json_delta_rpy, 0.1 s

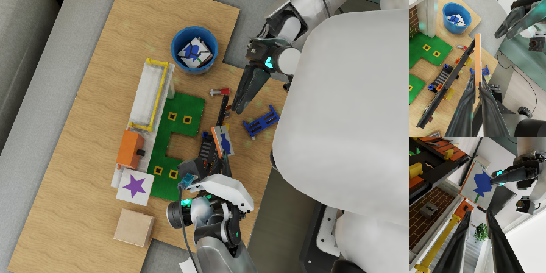R 209 -69 219, 18 96 -22, -46 28 84, 17. L 211 24 222, 20 -82 -53, -75 -48 45, 6. Camera 202 130 955, 6 -17 -98, -94 -34 0

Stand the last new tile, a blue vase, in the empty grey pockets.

{"right": {"position": {"x": 1.4, "y": 0.9, "z": 0.9}, "rotation": {"roll": -1.3, "pitch": -3.0, "yaw": 2.4}, "grip": 0.45}, "left": {"position": {"x": 1.4, "y": -0.8, "z": 1.1}, "rotation": {"roll": 2.6, "pitch": -1.4, "yaw": -3.1}, "grip": 0.00}}
